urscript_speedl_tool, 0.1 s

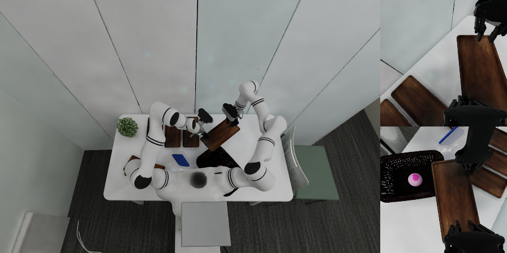R 226 1070 572, -15 98 -9, -52 -1 85, 17. L 82 1116 527, 33 91 26, 63 -1 -78, 6. Camera 1305, -1 89 46, 100 2 0

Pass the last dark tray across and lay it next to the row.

speedl(in_tool([-0.068, -0.082, -0.052, -0.02, 0.02, -0.04]), a=5) # right
rq_move(183) # right
speedl(in_tool([-0.002, -0.036, 0.033, 0.26, 0.03, -0.45]), a=5) # left
rq_move(255) # left
